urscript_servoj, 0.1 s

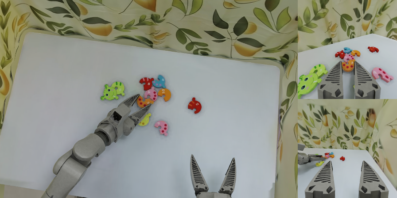R joints -144 3 8 -167 4 -24 7, 352 -251 165, 93 2 -38, 3 -100 1, 119. L joints 75 16 20 -124 -10 56 -8, 555 -3 25, 70 -46 -55, -55 -84 0, 49. Camera 227 -64 1247, 27 3 -96, 11 -99 0
servoj([-2.5133, 0.0540, 0.1430, -2.9095, 0.0686, -0.4256, 0.1215]) # right
rq_move(2) # right
servoj([1.3010, 0.2863, 0.3540, -2.1672, -0.1755, 0.9771, -0.1432]) # left
rq_move(152) # left

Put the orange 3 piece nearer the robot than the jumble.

servoj([1.2685, 0.2715, 0.3377, -2.2447, -0.1904, 1.0881, -0.1425]) # left
rq_move(194) # left
